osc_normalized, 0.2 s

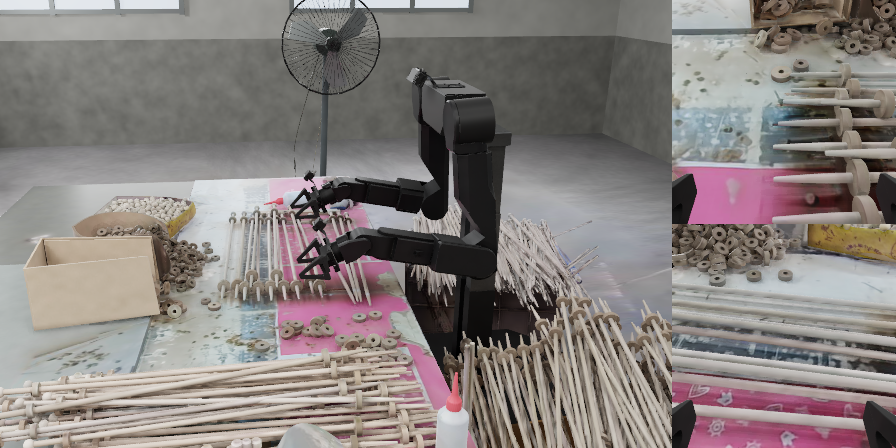R 436 -222 103, 91 9 -41, 11 -99 3, 93. L 439 241 104, 92 2 -39, 1 -100 0, 99. Camera 508 1850 811, -9 -93 -34, -100 10 0

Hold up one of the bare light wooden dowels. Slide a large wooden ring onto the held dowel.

[-0.040, 0.091, -0.005, -0.080, 0.060, 0.191, -0.73, -0.080, 0.037, -0.002, -0.003, 0.033, 0.025, -0.86]
